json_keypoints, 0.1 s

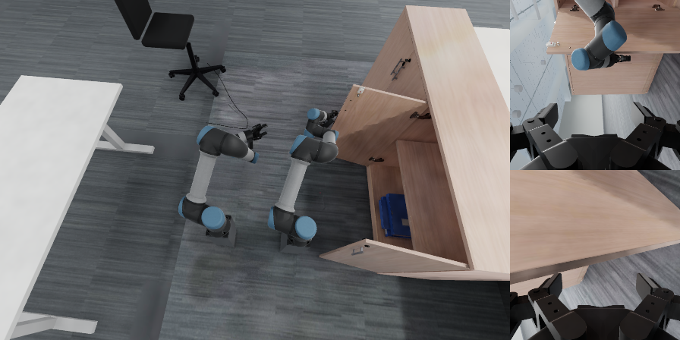R 864 -469 412, 39 -65 -65, -34 55 -76, 85. L 632 15 547, 50 -87 0, 0 0 -100, 85. Camera -269 -6 1855, 41 4 -91, 11 -99 0
{"right": {"points": [816.7, -390.2, 489.1, 881.5, -497.6, 451.6, 846.0, -440.0, 371.6]}, "left": {"points": [572.5, 118.7, 547.2, 632.1, 14.6, 494.6, 632.4, 14.6, 599.3]}}

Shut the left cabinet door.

{"right": {"points": [800.4, -387.4, 493.0, 865.4, -494.9, 455.9, 830.0, -437.2, 375.6]}, "left": {"points": [572.4, 118.7, 547.4, 632.2, 14.8, 494.6, 632.5, 14.7, 599.6]}}
